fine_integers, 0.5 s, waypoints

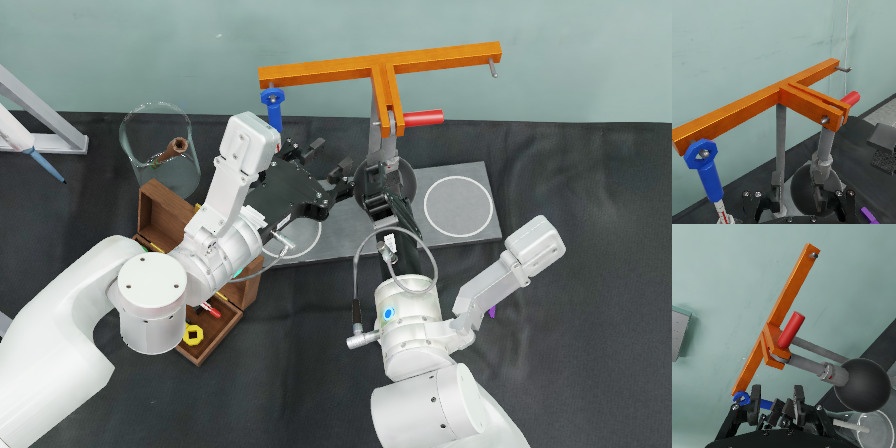R 565 -2 326, 97 17 -16, -7 -45 -89, 31. L 604 60 282, 79 -56 -26, -57 -82 2, 30. Camera 106 15 1126, 45 3 -89, 7 -100 0
56464,-241,32639,-17184,8855,-13174,3118,60384,6014,28193,21299,-6472,16249,3026

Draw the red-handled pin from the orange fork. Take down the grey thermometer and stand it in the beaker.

60408,-4974,33639,-15601,13163,-9656,3228,60296,1597,30193,21337,-6533,16687,3026
